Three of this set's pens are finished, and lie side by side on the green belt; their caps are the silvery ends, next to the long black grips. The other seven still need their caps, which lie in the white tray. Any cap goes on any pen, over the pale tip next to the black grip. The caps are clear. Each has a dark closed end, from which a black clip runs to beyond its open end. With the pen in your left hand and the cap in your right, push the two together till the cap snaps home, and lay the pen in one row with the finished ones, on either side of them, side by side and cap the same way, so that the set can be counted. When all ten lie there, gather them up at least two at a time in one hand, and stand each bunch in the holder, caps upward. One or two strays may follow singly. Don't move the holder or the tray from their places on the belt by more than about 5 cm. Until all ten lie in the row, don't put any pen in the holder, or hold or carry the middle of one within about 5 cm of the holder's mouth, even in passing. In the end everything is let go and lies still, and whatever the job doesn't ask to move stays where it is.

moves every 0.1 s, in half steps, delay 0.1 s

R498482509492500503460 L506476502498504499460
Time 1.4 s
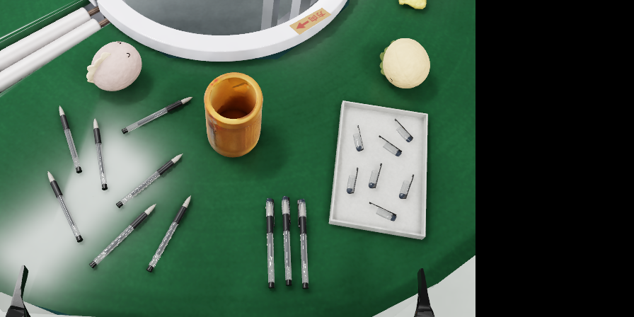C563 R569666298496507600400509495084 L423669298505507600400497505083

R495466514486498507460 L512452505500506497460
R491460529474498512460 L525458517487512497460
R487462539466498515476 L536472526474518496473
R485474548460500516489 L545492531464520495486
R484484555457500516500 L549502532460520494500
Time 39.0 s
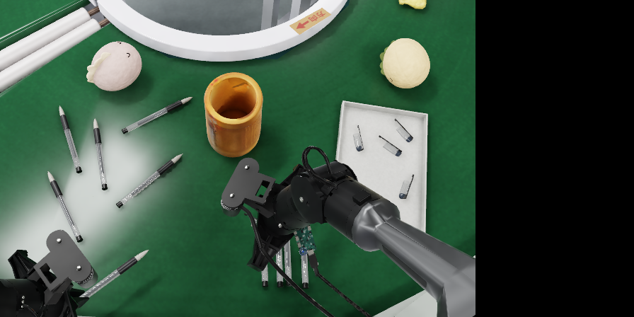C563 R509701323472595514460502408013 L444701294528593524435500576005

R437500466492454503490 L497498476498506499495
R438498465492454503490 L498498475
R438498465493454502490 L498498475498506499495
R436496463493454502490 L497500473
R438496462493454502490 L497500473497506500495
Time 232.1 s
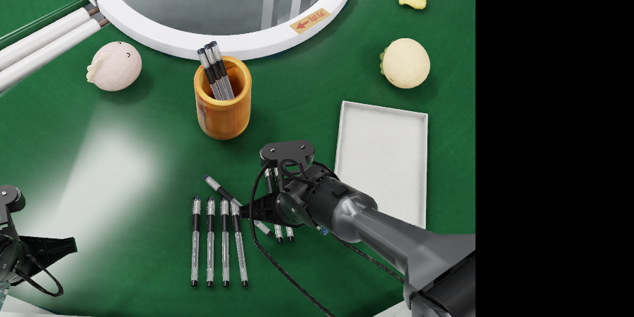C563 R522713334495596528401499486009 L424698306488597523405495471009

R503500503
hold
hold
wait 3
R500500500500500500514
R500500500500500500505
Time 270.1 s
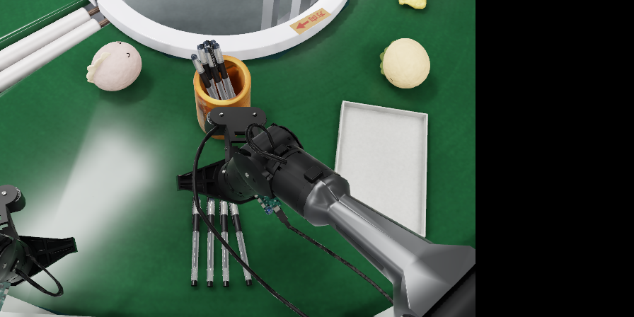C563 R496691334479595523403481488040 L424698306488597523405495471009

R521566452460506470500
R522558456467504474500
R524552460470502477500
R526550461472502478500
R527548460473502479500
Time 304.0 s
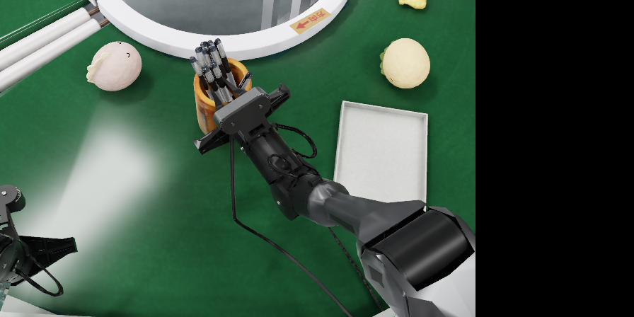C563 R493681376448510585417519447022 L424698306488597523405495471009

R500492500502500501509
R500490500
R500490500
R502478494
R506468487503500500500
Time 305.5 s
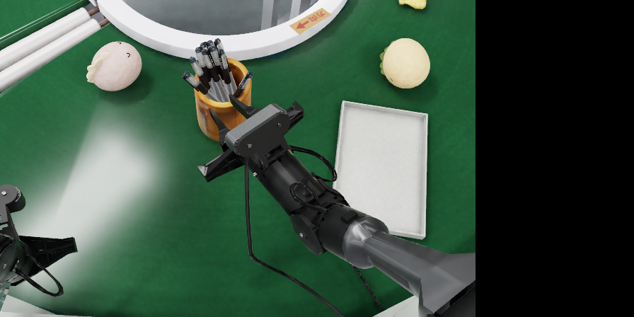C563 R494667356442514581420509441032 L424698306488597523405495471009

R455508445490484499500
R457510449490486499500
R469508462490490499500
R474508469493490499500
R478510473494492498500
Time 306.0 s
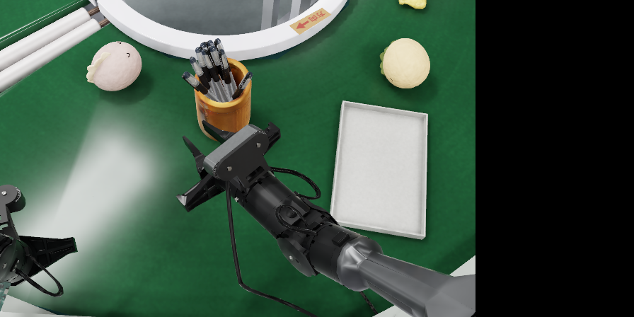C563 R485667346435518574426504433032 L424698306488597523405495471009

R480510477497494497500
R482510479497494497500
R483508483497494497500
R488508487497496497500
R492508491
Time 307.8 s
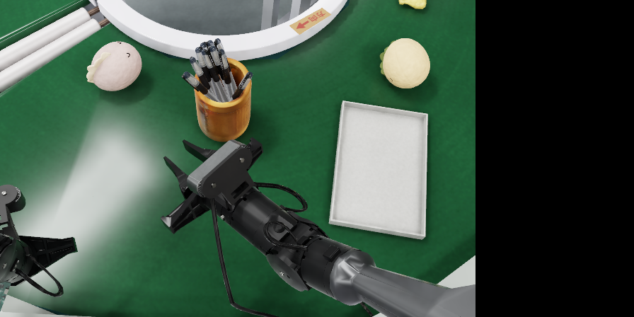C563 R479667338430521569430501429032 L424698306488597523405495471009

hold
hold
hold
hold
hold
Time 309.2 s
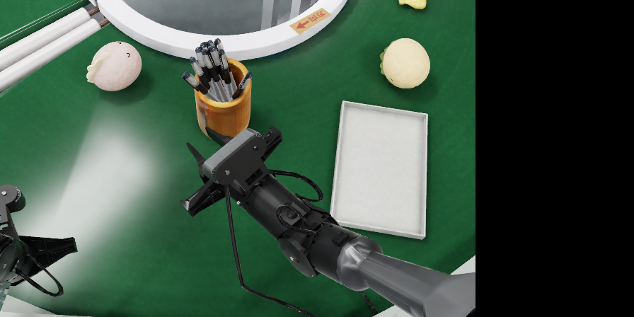C563 R487671346437524574426510433032 L424698306488597523405495471009

R519500543517504480500
R520502544517504478500
R514506557519502472500
R511508570520502467500
R502510574517504475500
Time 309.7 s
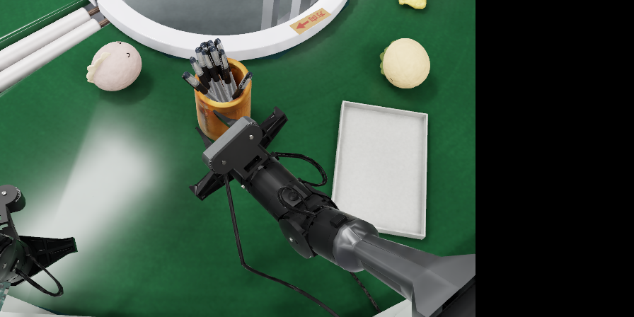C563 R490673355442524577428529437032 L424698306488597523405495471009

R495508570512502484500
R486506562507502492495
R485500556501504498495
R488494538
R489490531
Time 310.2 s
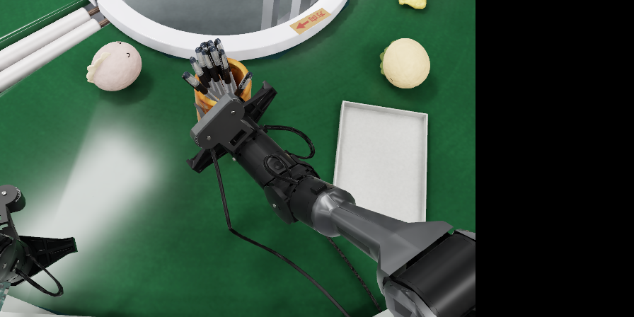C563 R488678368445526579431540439027 L424698306488597523405495471009

R491488529
R491486529
R493484526503502503495
R494480522503502503495
R494478519
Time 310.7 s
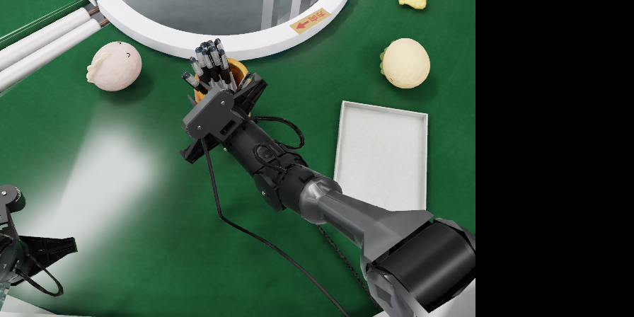C563 R485680373445527579432540439024 L424698306488597523405495471009

R495478514
R495480514
R495480514
R498478511
R499476507
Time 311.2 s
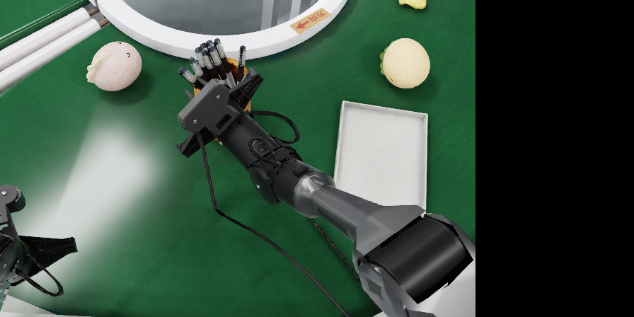C563 R483681376446526580431541440023 L424698306488597523405495471009

R500476503
R500476503
R502476501
R503476503
R502476501
R502478501
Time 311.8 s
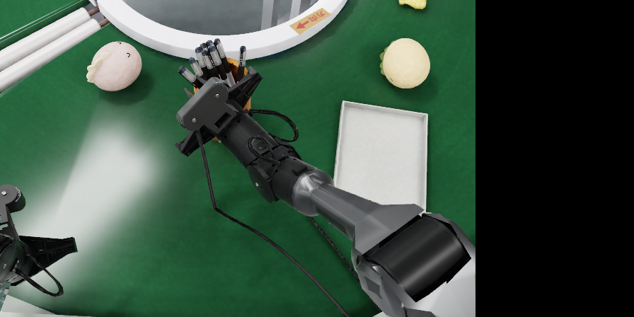C563 R483681376446527580432541439023 L424698306488597523405495471009

R502480501
R502484501
R502490501
R502494501
R502496501
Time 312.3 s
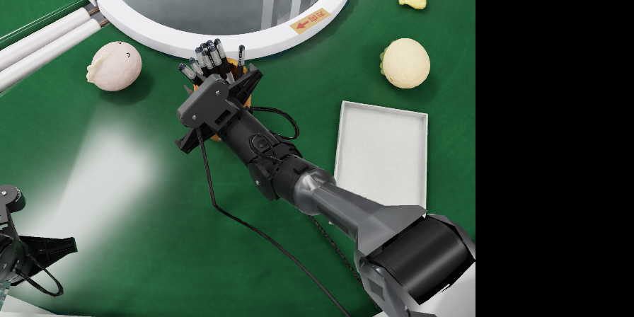C563 R483679376446526580431541440023 L424698306488597523405495471009

hold
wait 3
R500498503
R502496507
R499496513
R495498514
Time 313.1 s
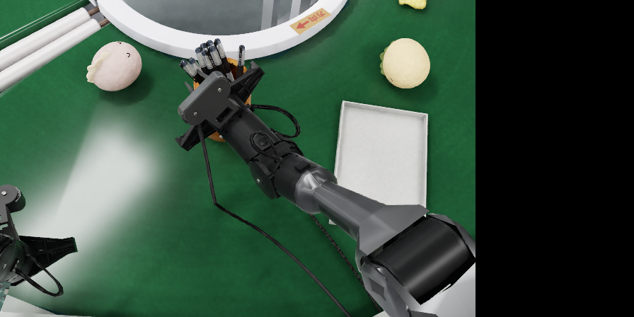C563 R484678377446525580430540441023 L424698306488597523405495471009

R492506512
R492516509
R492524509495498496500
R495526506495498496495
R497524503495498496495
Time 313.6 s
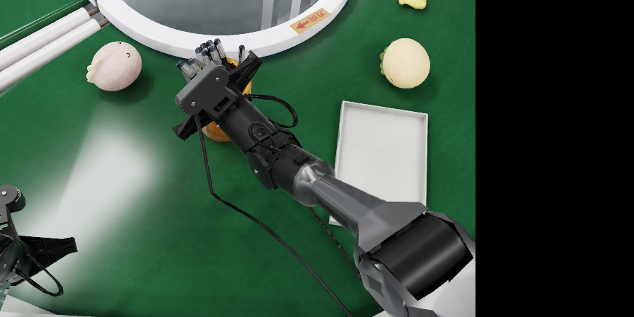C563 R483675380445523581430540441022 L424698306488597523405495471009

R499522502495498496492
R499520502497500495492
R498520499497500495493
R498522499497500495495
R498520499497500497495
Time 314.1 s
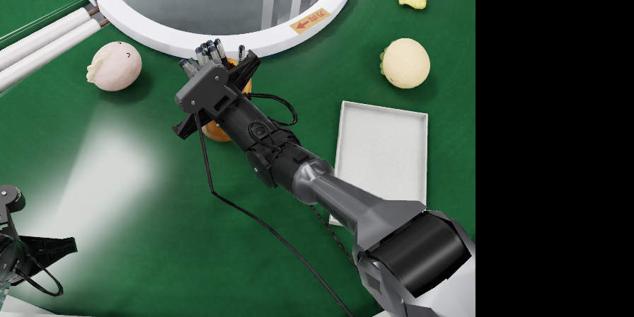C563 R482675380445523580430540441010 L424698306488597523405495471009

R498516499497500497495
R498510499498500499495
R498506499
R498504499
R498504499
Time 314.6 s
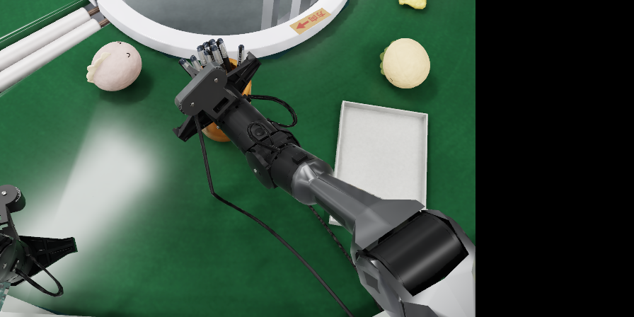C563 R482677380445524580431540440000 L424698306488597523405495471009

R498502499498500499506
hold
hold
hold
hold
R502498491
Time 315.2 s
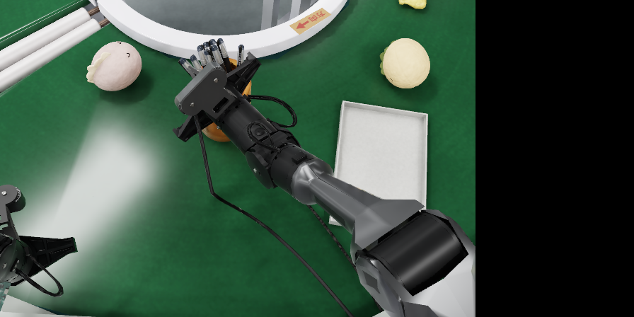C563 R483677380446525580431540440000 L424698306488597523405495471009

R507496485
R515486468503498503500
R519474453505498504500
R523462446508498507500
R526454443508498507500
R530456436506498508515
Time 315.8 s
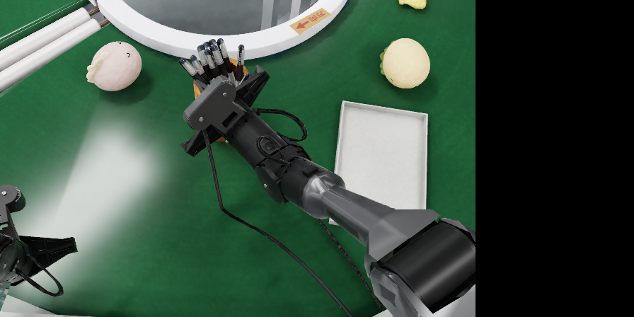C563 R486677373445527579431540439000 L424698306488597523405495471009

R532460433505500510515
R519466424497498519525
R506474417489496528517
R499482438488496526508
R488486447488496526500
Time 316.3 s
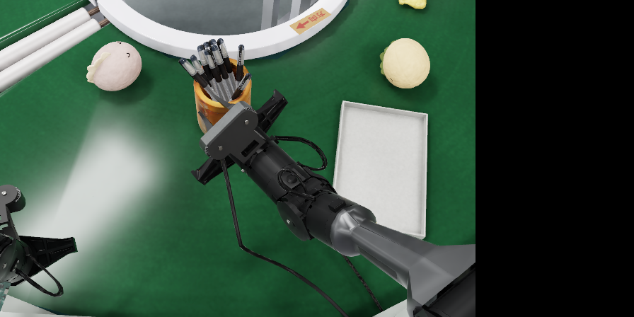C563 R490671358442524578429532437030 L424698306488597523405495471009

R478490452487494524500
R475492449486494525500
R474494448485494527500
R483496464490496518500
R484496470493496515500
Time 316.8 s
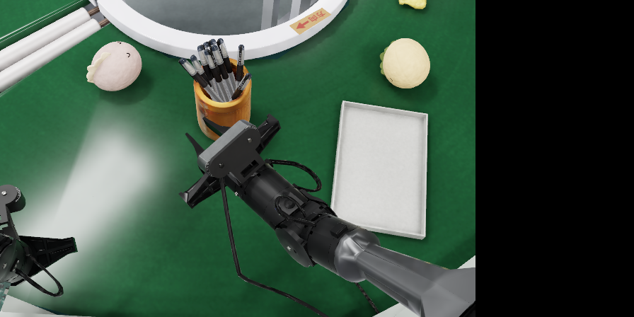C563 R486669348436523574427515433030 L424698306488597523405495471009

R484496473494496513500
R484498473491496513500
R484498476492496512500
R487500478494496510500
R490502481495496509500
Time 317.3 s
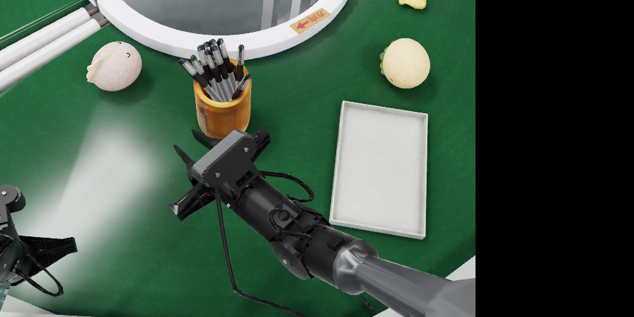C563 R482668343433522571428506431030 L424698306488597523405495471009

R493504486498498506500
R492502488499496504500
R491502486
R492502485499496504500
R492504488
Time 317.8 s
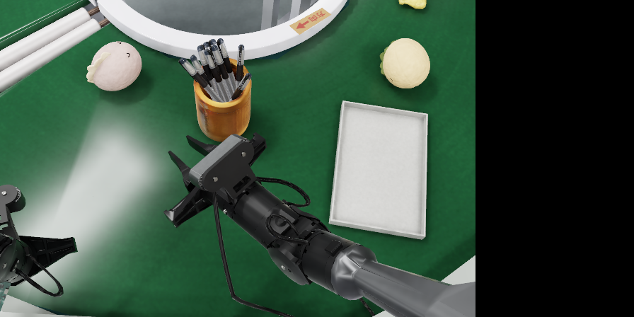C563 R480668340432522569429502429030 L424698306488597523405495471009

R498504493
R498502496
R500504497
hold
hold
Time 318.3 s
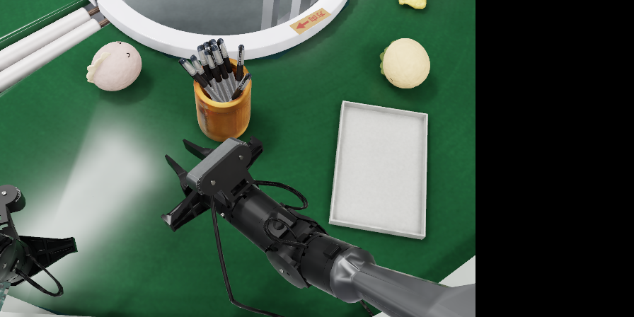C563 R480668339431522569430501429030 L424698306488597523405495471009

hold
hold
hold
hold
hold
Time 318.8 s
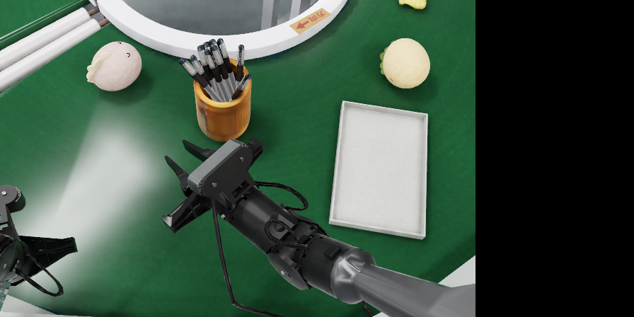C563 R480667339430521568430501428030 L424698306488597523405495471009

hold
hold
hold
hold
hold
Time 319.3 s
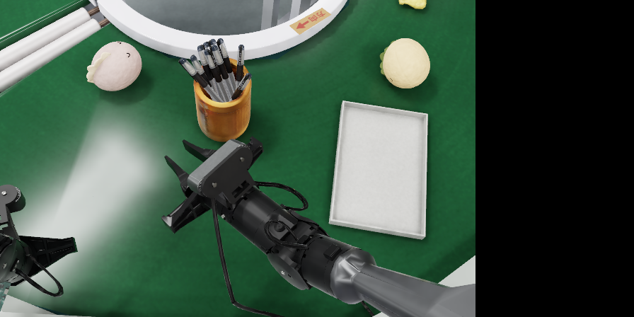C563 R480668339430521568430501428030 L424698306488597523405495471009

hold
hold
hold
hold
hold
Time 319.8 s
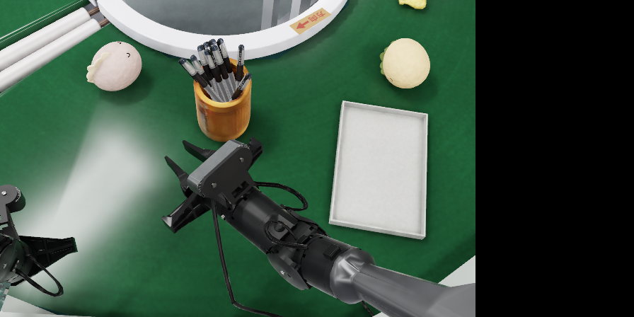C563 R480668339430521568430501428030 L424698306488597523405495471009

done
